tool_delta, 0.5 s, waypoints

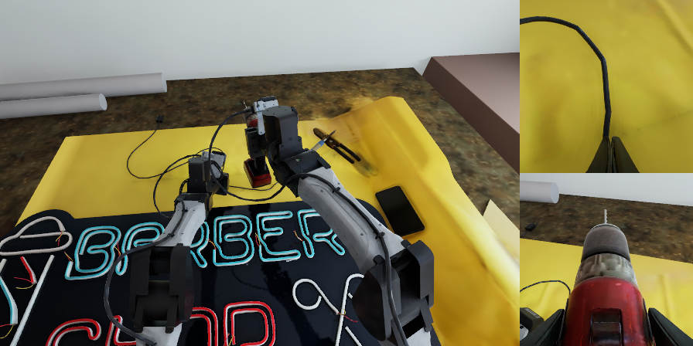R -4 454 544, -30 33 89, 95 -1 32, 51. L -133 680 580, 18 51 84, 98 0 -21, 2. Camera 706, 0 76 65, 100 0 0

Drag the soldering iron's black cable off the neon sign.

R457499530501503500459 L501500499500500500498
